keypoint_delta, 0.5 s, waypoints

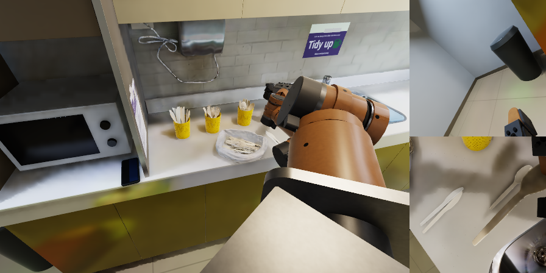R 428 582 1063, -16 99 5, -91 -12 -41, 5, tips -96 -84 138, -82 -94 139, -51 -98 130, -37 -90 44, -19 -109 35. L -735 930 -43, -83 41 39, 45 8 89, 151, tips -95 46 167, -183 208 116, -160 232 110, -37 90 43, -18 109 35. Base. Head -45 38. Camera 686, -1 61 79, 100 1 0

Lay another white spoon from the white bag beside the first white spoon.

R507527555489499488496498494t499500500i500500500m500501500r500500500l500500500 L500500500500500500500500500t501500500i500500500m500500500r500500500l500500500 B500500500 E500500
